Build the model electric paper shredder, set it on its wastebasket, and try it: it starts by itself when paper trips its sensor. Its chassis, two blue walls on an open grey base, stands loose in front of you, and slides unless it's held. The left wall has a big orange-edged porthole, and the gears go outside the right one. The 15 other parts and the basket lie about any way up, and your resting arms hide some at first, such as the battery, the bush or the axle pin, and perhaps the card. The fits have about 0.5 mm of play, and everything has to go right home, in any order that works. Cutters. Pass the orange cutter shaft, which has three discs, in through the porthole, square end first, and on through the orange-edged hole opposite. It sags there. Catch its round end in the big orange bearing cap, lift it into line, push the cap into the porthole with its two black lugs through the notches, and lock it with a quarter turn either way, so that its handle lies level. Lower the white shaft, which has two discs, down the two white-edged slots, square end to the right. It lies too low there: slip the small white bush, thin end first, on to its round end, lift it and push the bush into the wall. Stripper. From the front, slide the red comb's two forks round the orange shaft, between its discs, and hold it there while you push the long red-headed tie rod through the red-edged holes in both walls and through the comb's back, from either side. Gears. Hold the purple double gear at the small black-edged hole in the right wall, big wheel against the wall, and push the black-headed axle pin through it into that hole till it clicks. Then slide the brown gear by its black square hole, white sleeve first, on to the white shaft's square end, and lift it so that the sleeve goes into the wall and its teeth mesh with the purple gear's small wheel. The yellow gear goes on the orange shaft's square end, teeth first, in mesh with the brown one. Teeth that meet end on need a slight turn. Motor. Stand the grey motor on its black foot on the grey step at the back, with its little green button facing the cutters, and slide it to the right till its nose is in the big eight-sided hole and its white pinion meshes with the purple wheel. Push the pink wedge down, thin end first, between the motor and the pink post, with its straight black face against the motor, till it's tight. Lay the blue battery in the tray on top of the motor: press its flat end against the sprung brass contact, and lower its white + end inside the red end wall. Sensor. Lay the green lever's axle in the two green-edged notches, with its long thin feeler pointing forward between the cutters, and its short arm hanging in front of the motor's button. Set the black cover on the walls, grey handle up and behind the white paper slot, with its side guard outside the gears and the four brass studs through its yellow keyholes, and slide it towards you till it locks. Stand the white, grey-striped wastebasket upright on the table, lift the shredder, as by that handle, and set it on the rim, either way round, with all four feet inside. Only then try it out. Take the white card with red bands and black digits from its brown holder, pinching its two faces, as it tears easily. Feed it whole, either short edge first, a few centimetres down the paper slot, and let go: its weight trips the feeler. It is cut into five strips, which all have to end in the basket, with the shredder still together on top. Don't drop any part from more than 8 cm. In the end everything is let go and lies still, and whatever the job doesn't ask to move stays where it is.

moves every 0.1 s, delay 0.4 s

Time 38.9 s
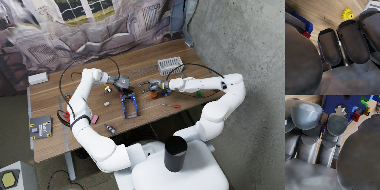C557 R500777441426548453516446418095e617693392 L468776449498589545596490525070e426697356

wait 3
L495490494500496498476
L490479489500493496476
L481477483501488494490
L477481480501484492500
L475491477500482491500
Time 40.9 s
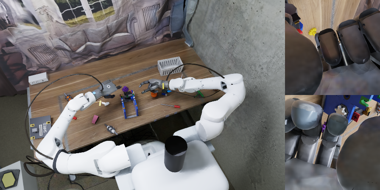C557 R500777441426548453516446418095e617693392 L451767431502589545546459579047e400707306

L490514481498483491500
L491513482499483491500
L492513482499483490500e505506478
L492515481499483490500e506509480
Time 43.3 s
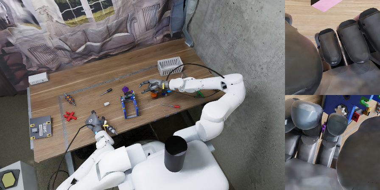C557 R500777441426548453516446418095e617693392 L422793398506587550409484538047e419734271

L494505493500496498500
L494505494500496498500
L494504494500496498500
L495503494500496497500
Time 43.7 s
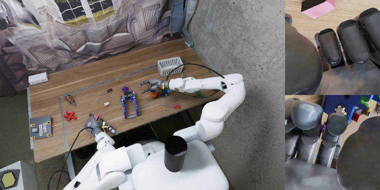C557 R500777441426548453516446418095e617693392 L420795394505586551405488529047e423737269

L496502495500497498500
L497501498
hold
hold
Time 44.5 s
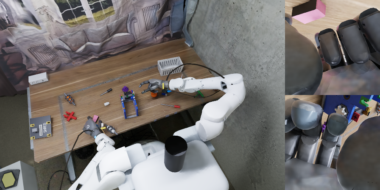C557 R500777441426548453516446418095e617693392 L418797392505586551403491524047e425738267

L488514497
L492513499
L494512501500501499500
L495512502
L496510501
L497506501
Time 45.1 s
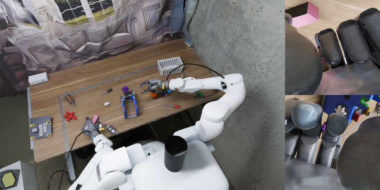C557 R500777441426548453516446418095e617693392 L414801392505586551403491524047e425738267

L501505502
L502506503
L503508504
L502508504
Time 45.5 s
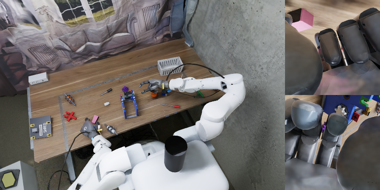C557 R500777441426548453516446418095e617693392 L412805393506586551403492524047e425738267

L502506504
L502503502
L502501501
hold
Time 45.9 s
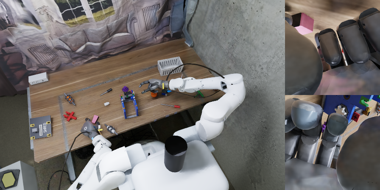C557 R500777441426548453516446418095e617693392 L412807394506586551403492524047e425739268

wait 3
L501500500500500500460
L500500500500500500460
L500500500500500500479
L500500500500500500480
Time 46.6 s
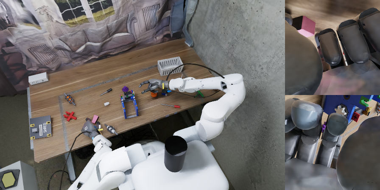C557 R500777441426548453516446418095e617693392 L412808394506586551403492525047e425740269

L500500500500500500480
L500500500500500500480
hold
hold
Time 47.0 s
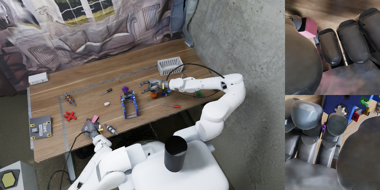C557 R500777441426548453516446418095e617693392 L412808394506586551403492525024e425740269

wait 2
R490493496503497498460 L500488500
R481487491505495496460 L500476500
R472478487509491494484 L503468507505503496490
R469474486512489492500 L506469512510505493490
R470473488513488493500 L512475514511507492490
R473476488512488493500 L519481515511508491490
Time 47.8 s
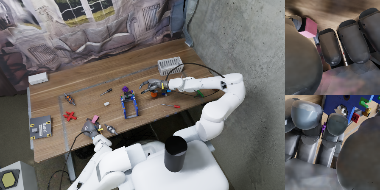C557 R497776439429552453517448417052e615691393 L413805394506586551403493525024e425738268

R484485493508492495500 L514488510508505494490
R485487493507493495500 L513488509507505495490
R486490493509492494500 L520484512509506494490
R485489492508492495500 L518484511509506495490
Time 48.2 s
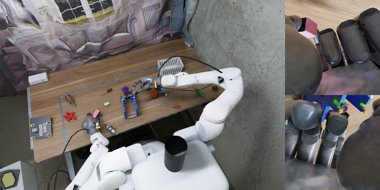C557 R486768434443567452526459412052e611685397 L419794401522576562406500534023e423735265

R485490493508492495500 L519485509508506495490
R485491493509492494500 L523483509509507494490
R485491492508492495500 L521482509508506495490
R486492493508492494500 L521482506508507495490
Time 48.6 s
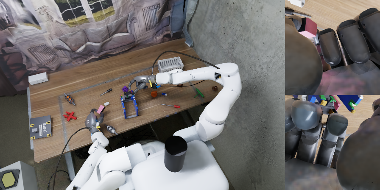C557 R480763431452575455532467411052e606681400 L427788405533566568409503541023e423734264

R485494493509492493500 L523478506510508495490
R486494493509492494500e484494506 L520480504509507496490
R484495491510491494500e481493506 L510492501504503498490
R481495490511490493500 L502499500
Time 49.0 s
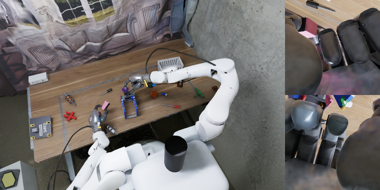C557 R475761429464584459539474412052e600677403 L436780409544554571414505550023e423735264

R477496487512487492500
R477497489512488491500
R477500490512489491500
R477499490512490492500
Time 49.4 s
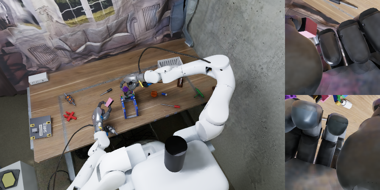C557 R468759425477592468549483414052e591673406 L441775410550547572417504556023e423735263

R485500494508493495500
R488500496505495496500
R490501497504496496500
R489500495504496497500
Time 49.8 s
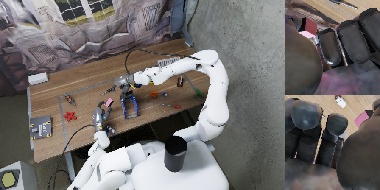C557 R459758420492598481561490421052e578667408 L441775410550547572417504556023e423735263

R491499497504498498500
R493499498503498498500
R493499497503498498500
R493499498503498499500e492502500
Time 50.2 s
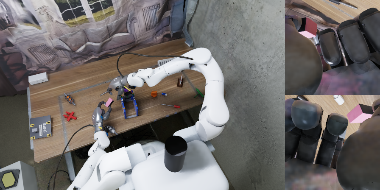C557 R454758418498599487566492425052e570665408 L441775410550547572417504556023e423735263

R493499498502498499500e493502500
R495500498501499499500
R497500498
hold
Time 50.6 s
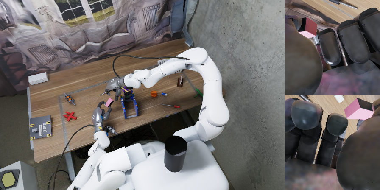C557 R451758416501600492568494427052e566664407 L441776410550547572417504556023e423735263

hold
hold
hold
R496509504499502501500
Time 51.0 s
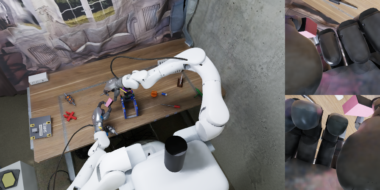C557 R450758416501600493569494427052e564665407 L441775410550547572417504556023e423735263

R493515506499504502500
R495515505499504502500
R496513503498503502500
R496512503
R497512502499502501500
R497510501
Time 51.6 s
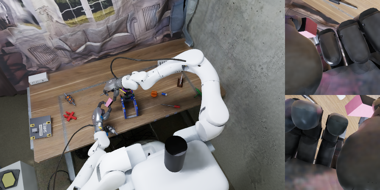C557 R448762417499600492566494425052e562668408 L441775410550547572417504555023e423735263

R499509501
R499508501
R500509499
R500509499
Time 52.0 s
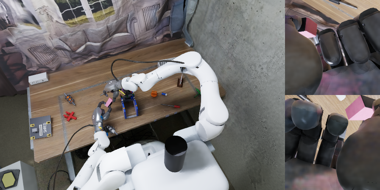C557 R447766418498600491564494424052e561671408 L441775410550547572417504555023e423735263

R501507499
R500504500
hold
hold
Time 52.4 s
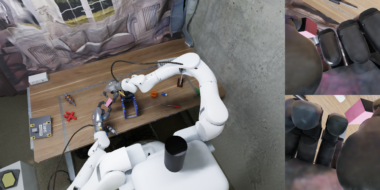C557 R446769418498600491564494423052e560673408 L441775410550547572417504555023e423735263

hold
R500501500500500501460
R500500500500500500460
R501500503500501500472
R501500503500501500472
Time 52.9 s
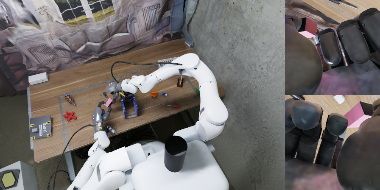C557 R446769418498600491564494423052e560674408 L441775410550547572417504555023e423735263

R501500502500501500472
R501500502
R501499502
R501499502
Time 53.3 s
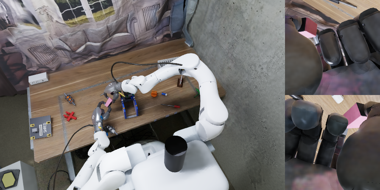C557 R446770417497599490565494424031e560674408 L440775410550547573417503555023e423735263

R501500502
R500500502
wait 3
L501500500500500500523
L501500500500500500523
L501500500500500500517
R499500496
R499500496
R499500496
R499500497
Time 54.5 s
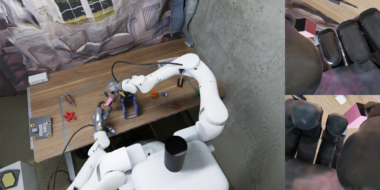C557 R447770419497600491563495423031e560674408 L441776410550547572417503555040e423735263

R499500498
hold
hold
hold
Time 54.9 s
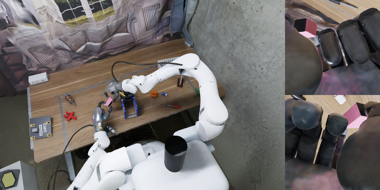C557 R447770419497600491563494423031e560674408 L441775410550547572417503555040e423734263

L495497496
L490494493
L491496494
L492497494
L492496493
L491495494
L494497496
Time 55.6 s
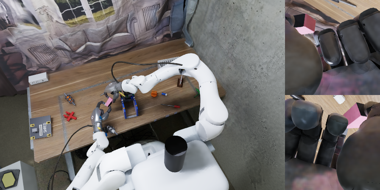C557 R446770418497600490564494423031e560674408 L438774408550547573417503555040e422733262

L495498496
L495497496
L494497496
L494496496
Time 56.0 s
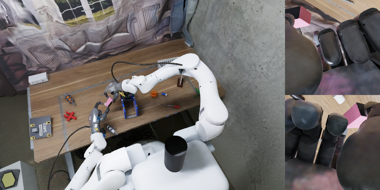C557 R446770418497600490564494423031e560674408 L436773406550547573417503555040e421730260

L495497496
L497499497
hold
hold
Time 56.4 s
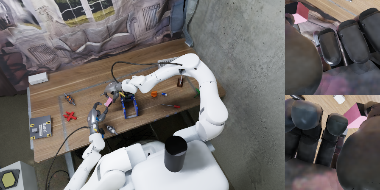C557 R446770418497600490564494423031e560674408 L434772405550547573417504555040e420728259

hold
hold
hold
hold
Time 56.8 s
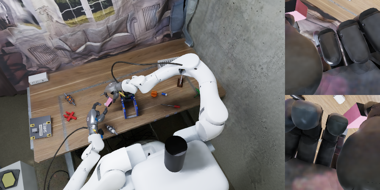C557 R446770418497600490564494423031e562674408 L433771404550547573417503555040e420727258

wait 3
R503491505502493505490 L500500500500500500540
R507483510503487509490 L500500500500500500540
R512481515504486511490 L500500500500500500534
R511481513505485510490 L500500500500500500517
R510482512506485510490 L500500500500500500508
R509482514507486510490
R510484514508487509490
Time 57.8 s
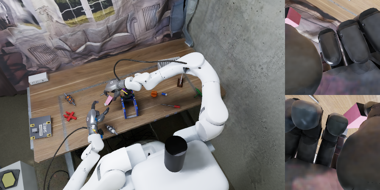C557 R448764421487599494575505434031e569673409 L433771404550547572417503555086e420727258

R509486513509487508490
R508487513511487508490
R508488514512488508490
R508490513514489506490 L502498508494502497500
